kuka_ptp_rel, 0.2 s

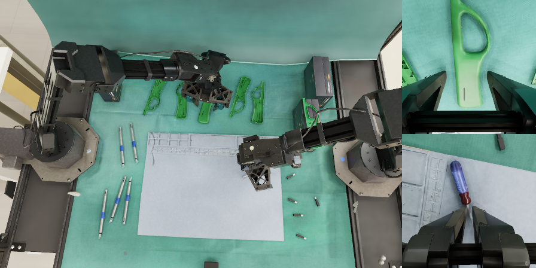R joints 6 21 19 -2 70 174, -29 -143 22, 8 -33 -94, -97 -22 0, 5. L joints 23 32 -1 0 60 -55, 177 33 13, 0 1 -100, -22 -98 -1, 50. Camera -236 27 890, 33 2 -94, 5 -100 0

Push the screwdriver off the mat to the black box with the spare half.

R: PTP_REL {A1 0.01, A2 0.13, A3 -0.23, A4 0.00, A5 0.06, A6 0.01}
R: GRIP(4.8)
L: GRIP(48.8)
